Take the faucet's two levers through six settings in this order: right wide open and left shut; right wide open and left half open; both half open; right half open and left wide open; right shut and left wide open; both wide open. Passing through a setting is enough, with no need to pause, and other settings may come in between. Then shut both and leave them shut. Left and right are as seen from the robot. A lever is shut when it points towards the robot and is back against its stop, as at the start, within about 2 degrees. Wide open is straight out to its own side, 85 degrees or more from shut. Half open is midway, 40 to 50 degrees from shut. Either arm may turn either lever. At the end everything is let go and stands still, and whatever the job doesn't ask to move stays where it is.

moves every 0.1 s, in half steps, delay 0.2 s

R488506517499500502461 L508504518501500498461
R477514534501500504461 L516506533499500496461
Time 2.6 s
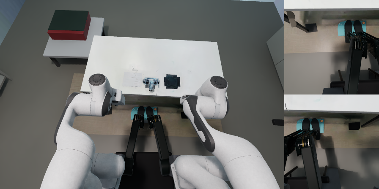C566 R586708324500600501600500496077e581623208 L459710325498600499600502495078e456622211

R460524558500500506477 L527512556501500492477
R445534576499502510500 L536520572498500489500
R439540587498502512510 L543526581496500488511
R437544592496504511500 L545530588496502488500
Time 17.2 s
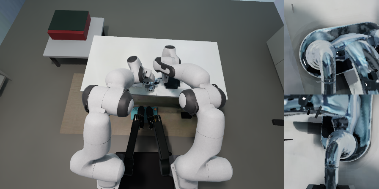C566 R551768401496595468501532595012e578662314 L513768394529595491590470467011e472649307

R504504514501500490490 L463498514496564499490
R504504514501500490490 L464498517496564499490
R504504514501500490490 L466498518496556499490
R504504514501500490490 L471498517496550499490
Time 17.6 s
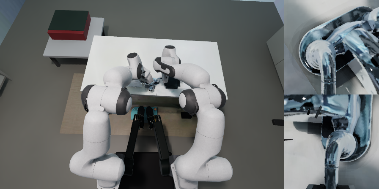C566 R551768401496595468501532595012e578662314 L510768395525595483576470443011e470652309

R501502503501512490490 L474498514498534499490
R500502494501524490490 L479498512498522499490
R496500482501540492490 L480498510498514499490
R494500470501552492490 L482498508498510499490
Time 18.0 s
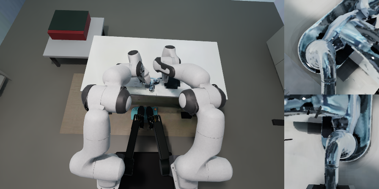C566 R551768401496595468503532595012e578662314 L509768396521595479566470431011e469654311

R490500469501560492490 L482498508497508501490
R488500468503562492490 L482498508497508501490
R485500469501562492490 L482498508497508501490
R483500471501562492490 L482498508498508499490
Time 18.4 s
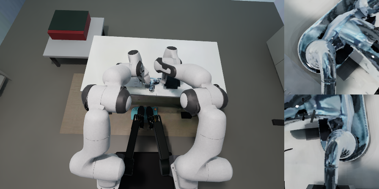C566 R550768399489594469525533591012e579659313 L509768396521595478565470430011e469654311

R482500472501562492490 L482498508498508499490
R480500474501562492490 L482498508498508499490
R477500475503562492490 L482498508498508499490
R476500477503562492490 L482498508498506499490
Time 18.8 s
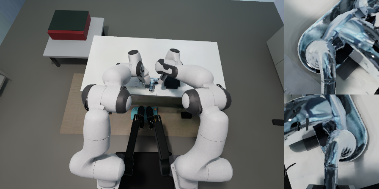C566 R549768396482594472546533582012e580656311 L509768396521595478565470430011e469654311

R478500479503556492490 L482498508498506499490
R478500484500548494490 L483498507
R481500487500536494490 L483498507
R484500490500526494490 L483498507
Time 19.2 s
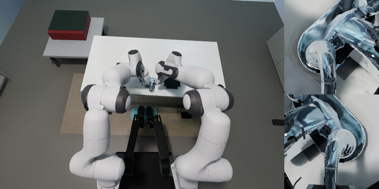C566 R547768394475594478568533565012e580652309 L509768396521595478564470429011e469654311

R488500492500516494490 L479498512497516501490
R489500494500512494490 L478498515497528501490
R489500494500510494490 L476498519497540501490
R489500494502508494490 L475498523498546499490
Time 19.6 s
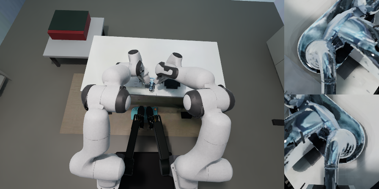C566 R546768393473594480573534560012e580651308 L508768397520595476560469426011e469655312

R489500494502508494490 L476498525498550499490
R491500495502506494490 L475498527498552499490
R491500495500506494490 L477498528500552500490
R491500495500506494490 L479498529500552500490
